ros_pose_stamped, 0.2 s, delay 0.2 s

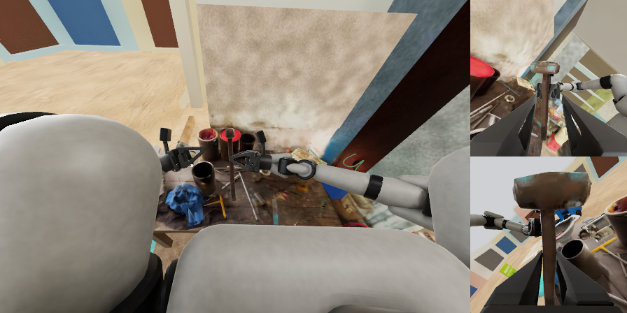R 405 64 244, 6 100 6, 78 -1 -63, 23. L 406 169 280, 32 -92 22, -75 -11 65, 43. Base. Camera 65 62 614, 69 -1 -73, 1 -100 3
right_pose: {position: {x: 0.4052, y: 0.0644, z: 0.2438}, orientation: {x: -0.629, y: -0.275, z: -0.331, w: 0.647}}
right_gripper: {position: 0.0229}
left_pose: {position: {x: 0.4060, y: 0.1687, z: 0.2799}, orientation: {x: 0.605, y: -0.155, z: 0.432, w: 0.651}}
left_gripper: {position: 0.0432}
base: {forward: 0.0000, left: 0.0000, turn_left: 0.000}

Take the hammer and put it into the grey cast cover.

right_pose: {position: {x: 0.4015, y: 0.0759, z: 0.2449}, orientation: {x: -0.625, y: -0.262, z: -0.335, w: 0.655}}
right_gripper: {position: 0.0000}
left_pose: {position: {x: 0.4070, y: 0.1569, z: 0.2820}, orientation: {x: 0.591, y: -0.157, z: 0.435, w: 0.661}}
left_gripper: {position: 0.0443}
